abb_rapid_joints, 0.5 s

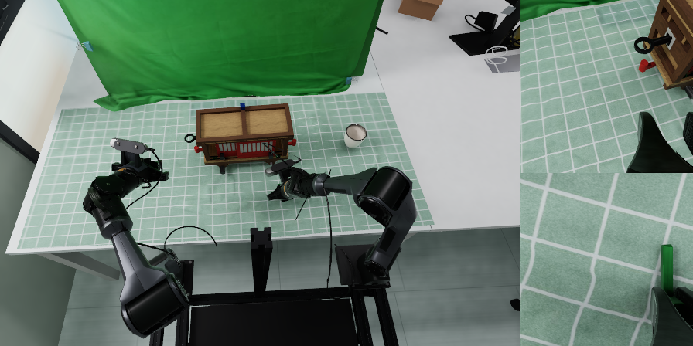R joints 49 104 -48 -27 24 53, 257 -64 17, 32 10 -94, 32 -95 0, 9. L joints 33 53 -43 -44 54 63, 262 316 239, 72 -18 -66, -24 -97 0, 26. Camera -170 45 951, 48 -3 -88, -5 -100 1
T_ROB_R: MoveAbsJ [49.2,104.1,-47.7,-26.5,23.9,52.6], vmax, fine, tool0;
T_ROB_R: g_MoveTo 9.4;
T_ROB_L: MoveAbsJ [32.8,52.8,-42.8,-44.2,54.1,63.1], vmax, fine, tool0;
T_ROB_L: g_MoveTo 26.4;

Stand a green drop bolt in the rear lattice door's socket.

T_ROB_R: MoveAbsJ [49.9,97.4,-49.9,-21.6,32.5,42.3], vmax, fine, tool0;
T_ROB_R: g_MoveTo 0.0;
T_ROB_L: g_MoveTo 27.8;
